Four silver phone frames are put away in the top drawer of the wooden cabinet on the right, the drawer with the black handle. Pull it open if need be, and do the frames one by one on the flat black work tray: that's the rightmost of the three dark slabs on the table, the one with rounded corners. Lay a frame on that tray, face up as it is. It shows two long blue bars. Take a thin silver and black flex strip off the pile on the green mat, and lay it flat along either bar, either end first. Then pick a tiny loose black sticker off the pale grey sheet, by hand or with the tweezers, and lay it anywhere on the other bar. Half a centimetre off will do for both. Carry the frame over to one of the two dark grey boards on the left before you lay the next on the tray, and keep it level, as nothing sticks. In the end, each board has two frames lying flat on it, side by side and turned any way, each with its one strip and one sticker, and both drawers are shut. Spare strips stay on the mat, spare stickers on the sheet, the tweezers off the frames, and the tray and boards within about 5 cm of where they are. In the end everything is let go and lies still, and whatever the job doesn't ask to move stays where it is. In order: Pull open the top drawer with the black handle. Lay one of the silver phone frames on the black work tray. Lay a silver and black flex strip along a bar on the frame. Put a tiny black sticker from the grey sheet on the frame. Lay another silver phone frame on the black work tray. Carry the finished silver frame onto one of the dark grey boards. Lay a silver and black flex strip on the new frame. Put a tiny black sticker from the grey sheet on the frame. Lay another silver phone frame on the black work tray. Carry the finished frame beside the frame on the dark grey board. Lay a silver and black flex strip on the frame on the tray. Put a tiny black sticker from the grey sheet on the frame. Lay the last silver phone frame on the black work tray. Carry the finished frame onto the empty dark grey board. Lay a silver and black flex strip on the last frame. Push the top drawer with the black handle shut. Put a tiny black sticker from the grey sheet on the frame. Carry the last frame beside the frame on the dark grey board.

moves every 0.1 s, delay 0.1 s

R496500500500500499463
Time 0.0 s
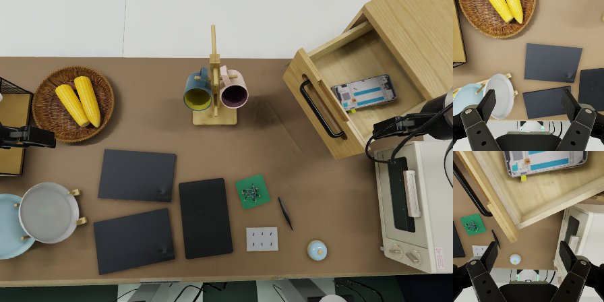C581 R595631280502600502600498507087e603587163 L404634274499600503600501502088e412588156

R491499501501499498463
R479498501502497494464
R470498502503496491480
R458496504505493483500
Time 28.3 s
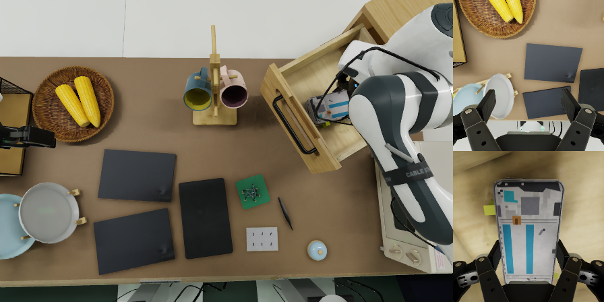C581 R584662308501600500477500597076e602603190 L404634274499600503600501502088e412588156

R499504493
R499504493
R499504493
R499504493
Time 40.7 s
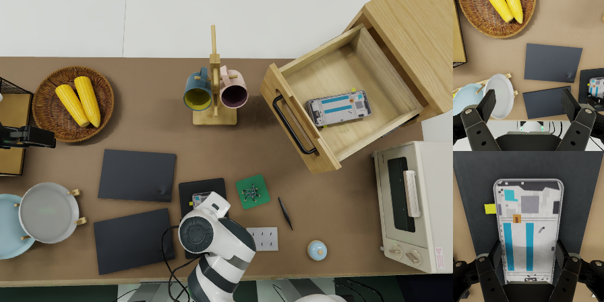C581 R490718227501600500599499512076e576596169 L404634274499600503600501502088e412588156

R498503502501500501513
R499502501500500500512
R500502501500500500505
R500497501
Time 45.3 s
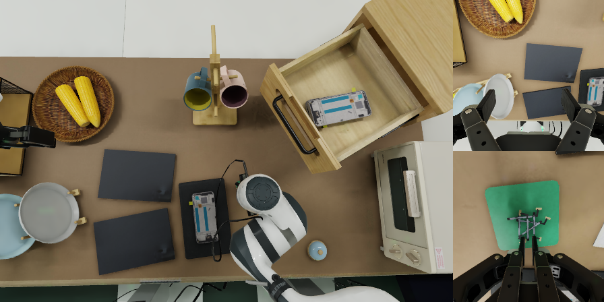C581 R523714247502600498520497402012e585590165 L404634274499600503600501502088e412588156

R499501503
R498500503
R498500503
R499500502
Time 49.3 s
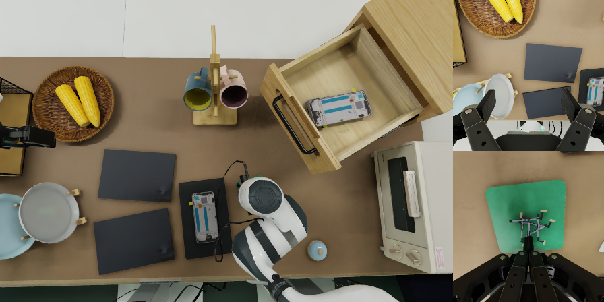C581 R523716247500600500522500402001e585590165 L404634274499600503600501502088e412588156

R486459487499479500499
R477467478499469500499
R470475471499462500499
R467482468499455499499
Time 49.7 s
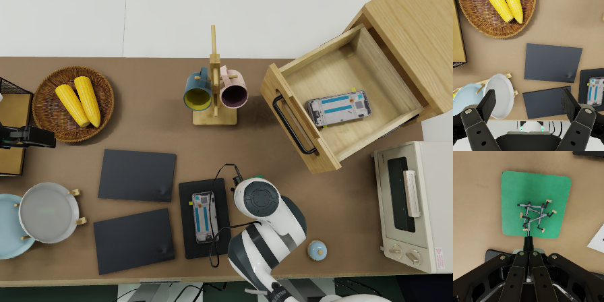C581 R519710245500600500543500410001e586589162 L404634274499600503600501502088e412588156

R467486468499452499499
R469487471500450499499
R471487474500449499499
R471488475501449499499
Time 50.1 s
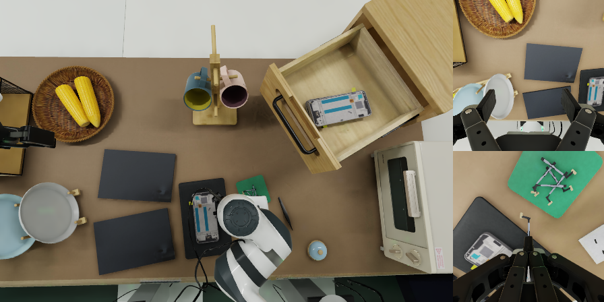C581 R507709234499600499584501446001e584589160 L404634274499600503600501502088e412588156

R469488476501449498499
R468490476501453498499
R467492476501457498499
R471500479501468498499
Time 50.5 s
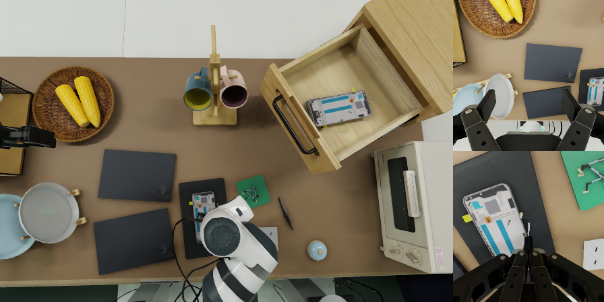C581 R499709227499600500599501487001e582590160 L404634274499600503600501502088e412588156

R475508483501477498499
R483510491501487498499
R488510498501493499499
R491503504502496500499
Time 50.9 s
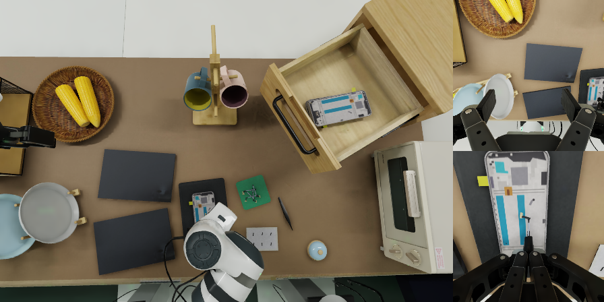C581 R493713220501600498599500510001e579591161 L404634274499600503600501502088e412588156

R493497507502498500499
R494495507
R494495507
R494495506
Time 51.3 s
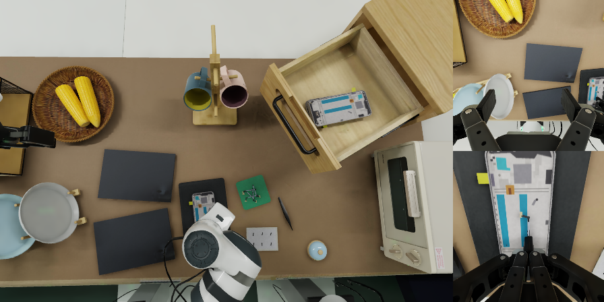C581 R492715220501600498599499511001e578592162 L404634274499600503600501502088e412588156

R494495506
R495495505
R496495503
R499495501
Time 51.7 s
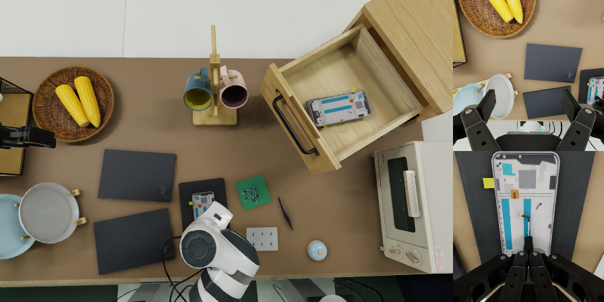C581 R491714221501600500599499513001e578592163 L404634274499600503600501502088e412588156

R501496500
R502497499
R503498499
R503498498
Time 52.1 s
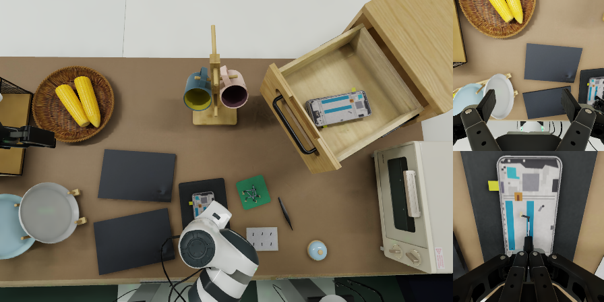C581 R490714222500600500599500513001e578593163 L404634274499600503600501502088e412588156

R503498498
R503498498
R503498498
R503498499
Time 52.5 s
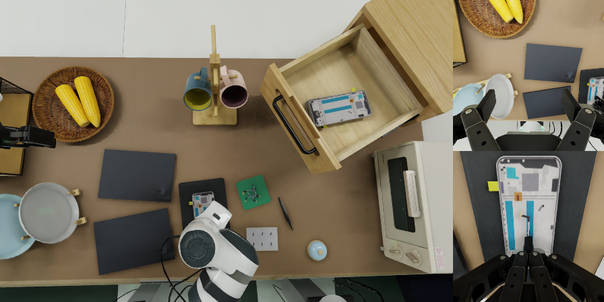C581 R490714222500600500599500512001e578593163 L404634274499600503600501502088e412588156

R503498499
R503499498
R503499498
R503500499
R502500499
hold
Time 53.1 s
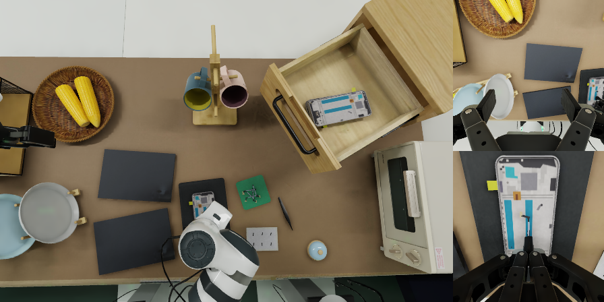C581 R491713221501600500599499512001e578592163 L404634274499600503600501502088e412588156

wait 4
R500501500
R500502500
R500503500
R499504501
R499504501
R498504502
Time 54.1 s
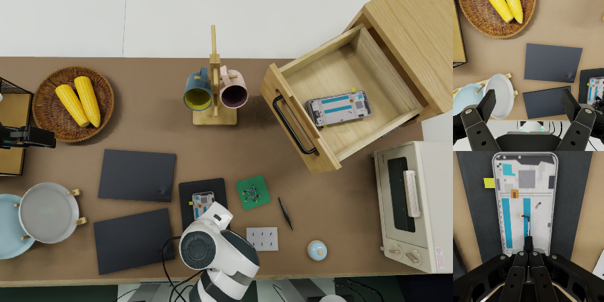C581 R491714221501600500599499512001e578592163 L404634274499600503600501502088e412588156

R498504502
R498503502
R497503502
R497503502
R497503502
R497503502
R497503502
R497504502
R497504502501500501517
R497503502501500501517
R498497501500500501516
R500500500
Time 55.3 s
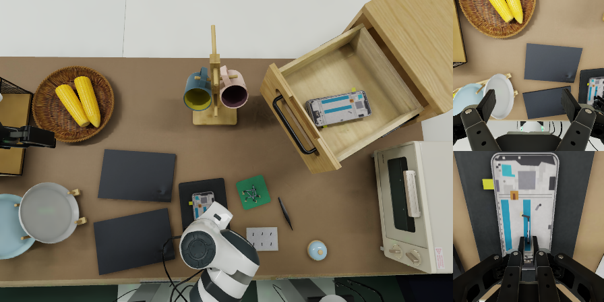C581 R491715221501600500599499512016e578592163 L404634274499600503600501502088e412588156

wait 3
R500495500
R501490500
R501477500
R502463500
R511446507499497500540 L504502498500500500460
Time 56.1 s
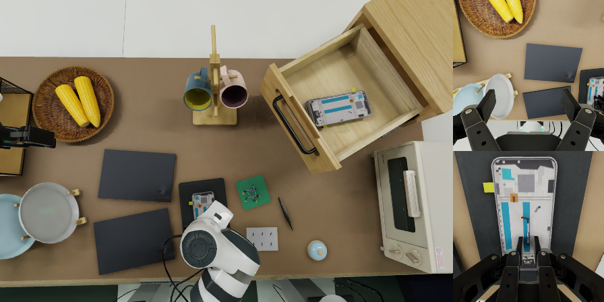C581 R491714223500600501599500512018e578592163 L404634274499600503600501502088e412588156

R522435511498493499540 L508504496500500500460
R535429519497487499540 L521511491500500500460
R544428525497483499540 L532518485500500500460
R548431528497478500540 L548527476500501500468
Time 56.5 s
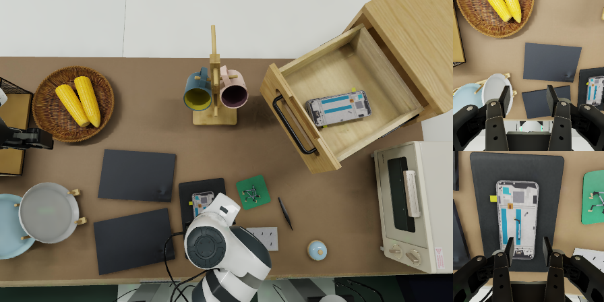C581 R497698230501600503598499518051e583589158 L406635274499600502600500501050e412588155

R548434528496475500530 L559533470501501500473
R546436526496472500518 L569539462502502501487
R543438525495470500505 L574543457
R541439524495468500500 L575546454502502501500
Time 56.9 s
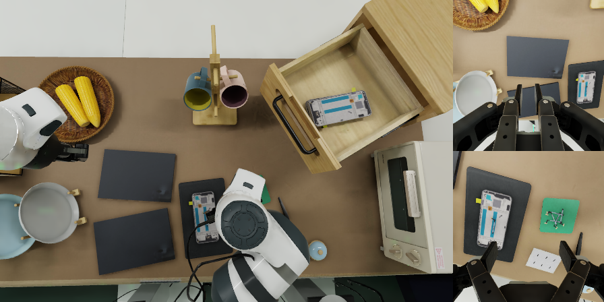C581 R512679242501600504591497541087e590586153 L425644268500600500600500499020e414586149

R539440524495467500500 L574547453502502501500
R538440524495466501500 L572547454502503501500
R536440524495465501500 L572547456502503501500
R536441525495465501500 L573546457502503500500
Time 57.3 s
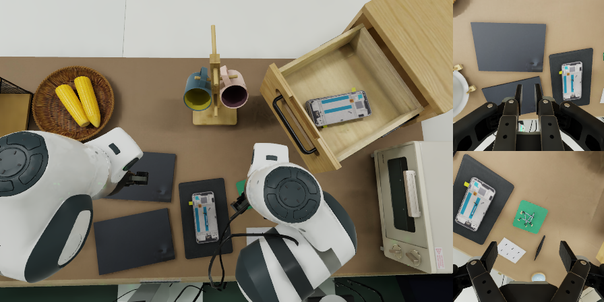C581 R527661254502600504571496570087e593585153 L453659254499600500600501494020e416585141

R536442526495464501500 L574546458502503499500
R537448529495464501500 L575545458502502499500
R538453534495464501500 L576545459501502498500
R541463540495465501500 L577545460501502498500
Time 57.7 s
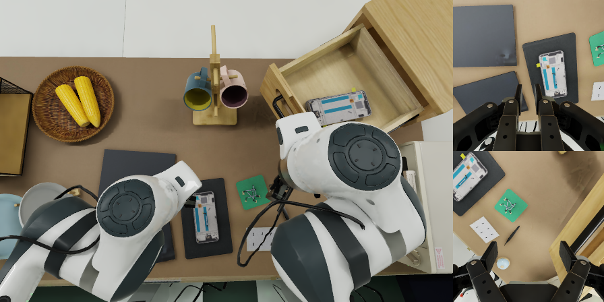C581 R541645264502600504544495590087e595586156 L477672242498600500599502490020e420585140

R543470545495466501500 L578546462500502498500
R546480550496467501500 L579548464
R548487553496467501500 L580548465500501498500
R550494555496469501500 L580549466500501498500
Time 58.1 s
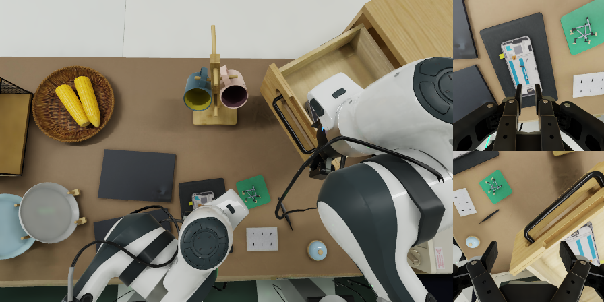C581 R557638279501600504514496599087e596589166 L500685229499600500599501486020e425586143

R552498557496470500500 L580549467500501499500
R551506557497473500500 L573549473
R551513557497476500500 L567550479501501500500
R541529547497482500500 L550549489
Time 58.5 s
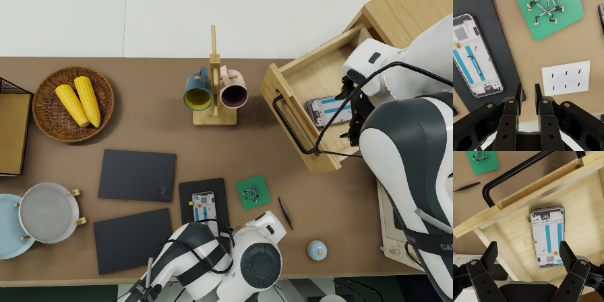C581 R573640294500600503492497600087e598595178 L520697218499600499599501485020e432589150

R532541538497488500500 L536548496
R517545524498492500500 L521538503
R507542516500494501500 L512527506
R500530507500495500500 L508514507
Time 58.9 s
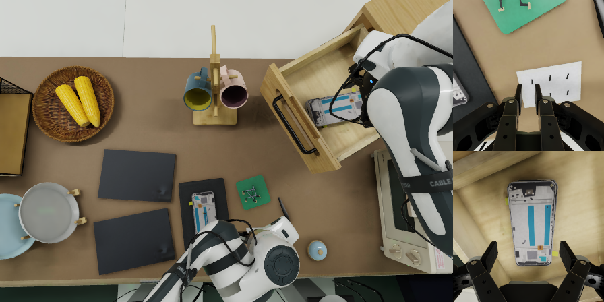C581 R585653306500600500483500598087e601602188 L529711214499600498599501484020e439593158

R497520500500496500500 L506505506
R497508497501496500500 L505500506
R497500497501496500500 L504499506
R497497496501496500500 L504500505
